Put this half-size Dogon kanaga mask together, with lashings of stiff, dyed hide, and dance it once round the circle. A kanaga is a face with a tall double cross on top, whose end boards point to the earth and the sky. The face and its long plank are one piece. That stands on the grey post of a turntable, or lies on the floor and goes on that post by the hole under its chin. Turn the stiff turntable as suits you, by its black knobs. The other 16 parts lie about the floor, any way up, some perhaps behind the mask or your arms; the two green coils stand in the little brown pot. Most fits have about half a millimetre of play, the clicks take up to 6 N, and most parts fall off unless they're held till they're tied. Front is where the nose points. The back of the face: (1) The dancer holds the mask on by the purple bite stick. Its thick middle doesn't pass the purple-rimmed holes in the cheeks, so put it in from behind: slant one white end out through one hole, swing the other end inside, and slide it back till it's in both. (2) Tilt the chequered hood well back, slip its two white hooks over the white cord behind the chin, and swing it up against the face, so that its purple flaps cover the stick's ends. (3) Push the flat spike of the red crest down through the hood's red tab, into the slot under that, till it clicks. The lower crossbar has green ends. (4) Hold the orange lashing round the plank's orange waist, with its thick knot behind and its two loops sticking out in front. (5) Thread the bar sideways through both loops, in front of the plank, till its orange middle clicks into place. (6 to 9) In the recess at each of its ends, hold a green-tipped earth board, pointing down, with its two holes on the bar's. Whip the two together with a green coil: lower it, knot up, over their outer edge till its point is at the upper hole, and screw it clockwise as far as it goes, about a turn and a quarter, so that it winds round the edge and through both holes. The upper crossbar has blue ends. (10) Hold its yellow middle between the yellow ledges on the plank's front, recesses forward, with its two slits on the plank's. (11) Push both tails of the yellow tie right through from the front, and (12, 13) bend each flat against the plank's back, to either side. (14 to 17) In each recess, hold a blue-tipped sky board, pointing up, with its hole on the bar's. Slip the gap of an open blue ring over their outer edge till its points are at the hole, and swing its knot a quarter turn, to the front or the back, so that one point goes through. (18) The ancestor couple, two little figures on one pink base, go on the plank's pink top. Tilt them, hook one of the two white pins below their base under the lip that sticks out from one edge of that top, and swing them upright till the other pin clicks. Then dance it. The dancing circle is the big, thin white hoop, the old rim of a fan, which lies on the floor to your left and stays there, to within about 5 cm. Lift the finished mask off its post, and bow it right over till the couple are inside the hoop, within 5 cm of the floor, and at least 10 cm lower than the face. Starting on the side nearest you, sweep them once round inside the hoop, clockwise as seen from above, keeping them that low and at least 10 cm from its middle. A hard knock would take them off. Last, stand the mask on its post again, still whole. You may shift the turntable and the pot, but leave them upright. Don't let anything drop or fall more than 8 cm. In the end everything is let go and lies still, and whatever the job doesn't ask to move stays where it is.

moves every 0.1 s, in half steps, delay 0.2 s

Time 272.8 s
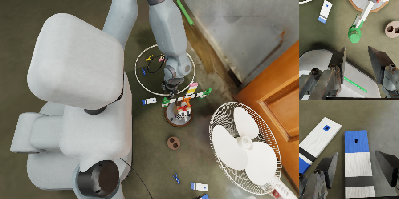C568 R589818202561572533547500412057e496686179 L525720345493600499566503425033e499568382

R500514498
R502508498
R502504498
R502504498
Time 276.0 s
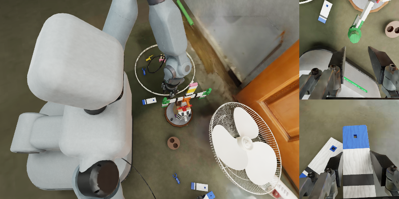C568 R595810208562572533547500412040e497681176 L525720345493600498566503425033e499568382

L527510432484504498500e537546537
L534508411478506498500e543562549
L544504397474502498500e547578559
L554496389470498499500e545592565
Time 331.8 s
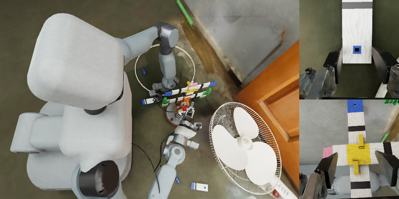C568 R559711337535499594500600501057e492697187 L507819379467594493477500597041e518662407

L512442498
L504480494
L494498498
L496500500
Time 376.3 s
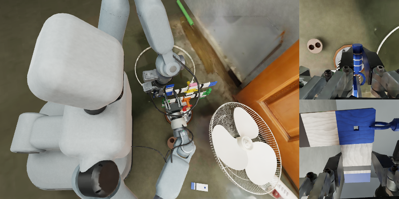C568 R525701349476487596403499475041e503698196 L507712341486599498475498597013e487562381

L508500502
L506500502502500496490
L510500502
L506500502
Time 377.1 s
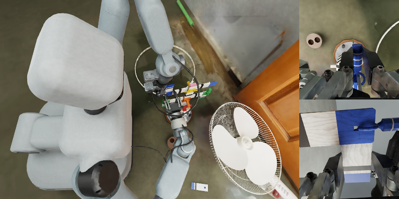C568 R525701349476487596403499475041e503698196 L510713342490599499476499597013e487562381

L498500506500516500490
L498500512500530500490
L498500514500534500490
L498502514500534500490
L498502514500534500490
L500500514500534500490
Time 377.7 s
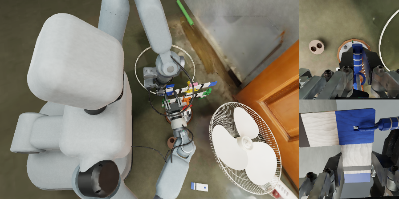C568 R525701349476487596403499476041e503698196 L510713345490599501497498600013e487563384

L502500512500534500490
L502500512500534500490
L502500512498536500490
L504500512498536500490
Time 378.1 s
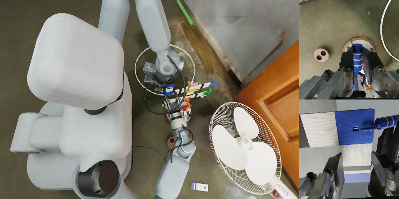C568 R525701349476487596403499476041e503698196 L511713348491599505523498597013e487565389

L504500512500534500490e496506510
L506500510500534500490e498498498
L506500512500534500490
L508500510500534500490
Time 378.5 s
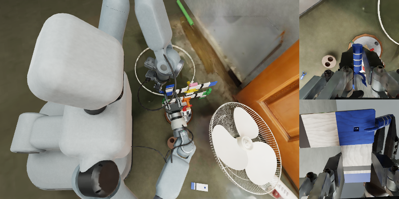C568 R525701348476488596403499476041e503698196 L512713351492599507549498587013e486568394

L510500510500534500490e498502502
L510500508498534500490e498488484
L510500510500532500490
L510498510500532500490
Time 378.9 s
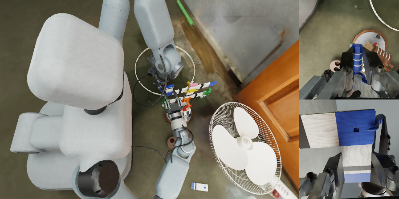C568 R525701348476488596403499475041e503698196 L514713354494599509570498571013e486570396

L512498506500534500490e498488484
L512500506500534500490e500484476
L512500506500534500490
L512500504500532500490
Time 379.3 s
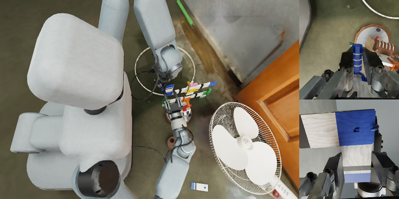C568 R525701348476488596403499475041e503698196 L516713356497599510586498550013e485568394

L506500500498518500490e499474456
L508500500498520500490e501464438
L512498504500528500490
L506498502500518502490
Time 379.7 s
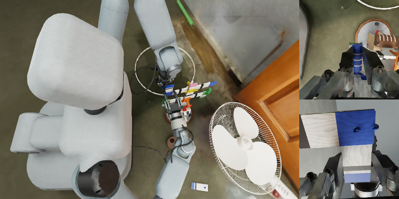C568 R525701348476488596403499475041e503698196 L519713357499599511595497532013e485565389

Le501484464
Le501484466
hold
hold
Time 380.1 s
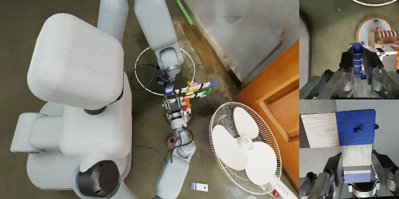C568 R525701349476487596403499475041e503698196 L520713358500599511598498521013e485562383

hold
R502502500500500500517 L500500498500500500518
R502502500500500500517 L500500498500500500518
R502502500498500500515 L500500498500502500514
R500504500498500500506
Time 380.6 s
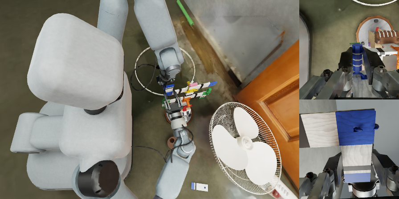C568 R525701349476487596403499475047e503698196 L520713358499599511598498522020e485561381

R500504498
R500506498
R502506498
R502506498
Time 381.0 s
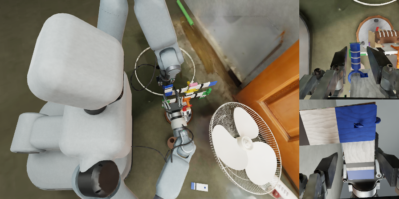C568 R525700349476487596403499475057e503698196 L520713358500599511598498521029e485561381

R506508482 L502484500
R509510466 L502466500
R513514456 L514460510e451474469
R511514458 L520464518e457476469
R509514464 L520470524
R507512472 L518478516
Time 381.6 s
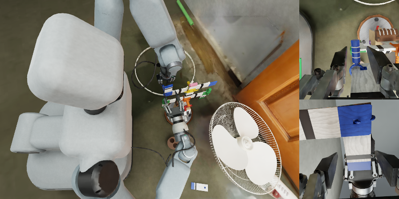C568 R526701342475487596403499475057e502696192 L520707358499599510598499520029e479558378

R508510478 L514482512
R506510480 L512484510
R506510482 L510486510
R506512484 L510488510
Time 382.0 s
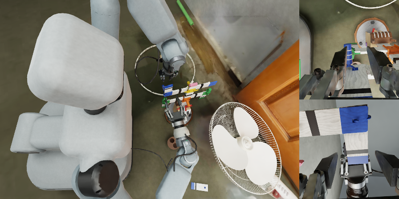C568 R528701337475487596403499475057e500694189 L523703361499599511598499520029e474557377

R506510484 L510488508
R506510482 L510488508
R504510488 L508492506
R502510494 L504496502
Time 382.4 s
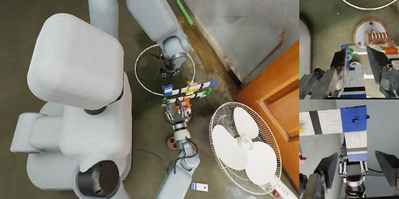C568 R528702334475487596403499475057e499693187 L524700363499599511598499520029e472556377

R502508498
R502508498
R500506498
R500506498
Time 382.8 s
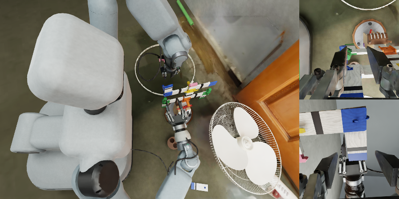C568 R529702334476487596403499475057e499693187 L524700363499599511598498520029e472556377

R500506498
R500506498
R500506498
R500506498
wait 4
R502500502500502500500e500500500
R512500506500506504500e500500500
R524500514500512508500e502500500
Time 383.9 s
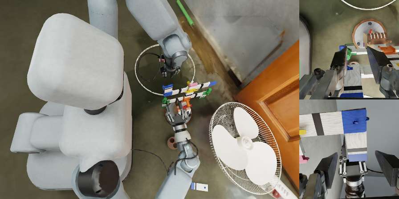C568 R529703333476487596403499476057e499693187 L525700363500599511598498520029e471556377

R532502519500518514500e504498502
R540504521500522518500e506498502
R550512521500524520500e508498504
R560522521498528522500e510498506
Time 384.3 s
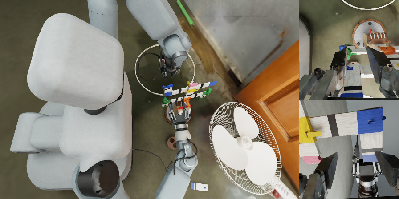C568 R536704336488486598401492487057e499693187 L525700363500599511598498520029e471556377

R568536517496534526500e510498506
R570550509493536528500e510498504
R566564503489536530500e510498506
R564576493487538532500e512498506
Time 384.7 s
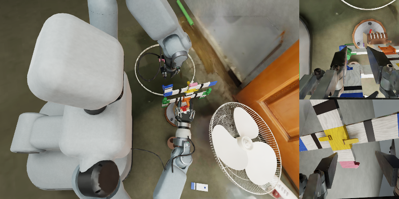C568 R551710339515488598404474511057e501692187 L525700363500599511598498520029e471556377

R556594483485538532500e512498506
R545608471481538532500e512498506
R535616459477538532500e512498506
R523620448475536532500e510496504
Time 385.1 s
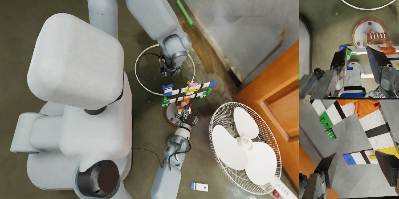C568 R565729336544506589421455542057e503692188 L525700363500599511598498520029e471556377

R509620442475532530500e510498506
R497618434473530529500e510496506
R487610428470528527500e510496506
R479598430472524525500e510496504
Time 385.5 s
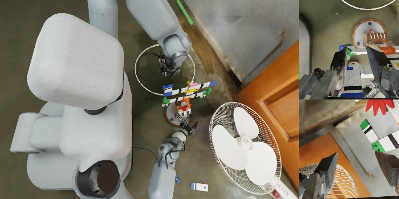C568 R571755323562535570448451570057e504691189 L525700363500599511598498520029e471556377

R473584434476520520500e508498506
R473570440478518516500e508498504
R475554448482514514500e506498504
R479536466486510510500e506498504
